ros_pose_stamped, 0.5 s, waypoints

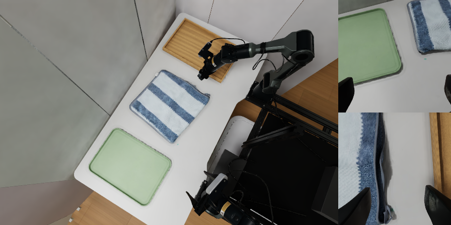R 312 -220 150, 33 5 -94, -13 -99 -9, 57. L 96 279 257, 77 -15 -62, -25 -97 -7, 100. Camera 221 282 1088, 14 -23 -96, -87 -50 0
right_pose: {position: {x: 0.3119, y: -0.2198, z: 0.1499}, orientation: {x: -0.983, y: 0.071, z: -0.163, w: 0.036}}
right_gripper: {position: 0.0575}
left_pose: {position: {x: 0.0964, y: 0.2785, z: 0.2566}, orientation: {x: 0.890, y: -0.130, z: 0.436, w: 0.023}}
left_gripper: {position: 0.0998}

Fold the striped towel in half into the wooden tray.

right_pose: {position: {x: 0.3660, y: -0.1895, z: 0.0496}, orientation: {x: -0.986, y: 0.100, z: -0.128, w: 0.025}}
right_gripper: {position: 0.0502}
